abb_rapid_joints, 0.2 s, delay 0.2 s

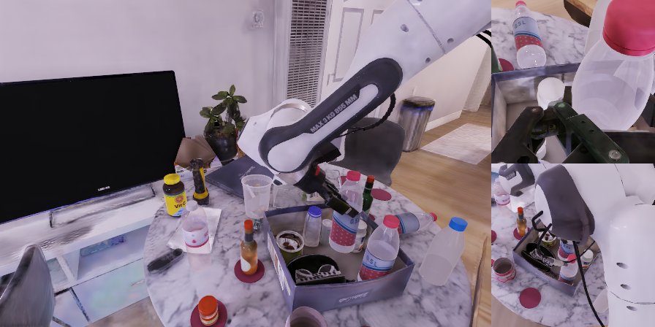R joints 24 36 -6 -96 -13 83 -24, 446 74 211, -63 -51 -59, -68 73 10, 66. Camera 280 617 600, 63 -63 -46, -71 -70 -2
MoveAbsJ [24.4,36.4,-6.3,-95.9,-13.2,82.8,-24.1], vmax, fine, tool0;
g_MoveTo 66.3;

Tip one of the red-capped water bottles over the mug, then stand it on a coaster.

MoveAbsJ [22.1,31.9,-0.8,-94.1,-4.8,76.4,-37.1], vmax, fine, tool0;
g_MoveTo 26.0;
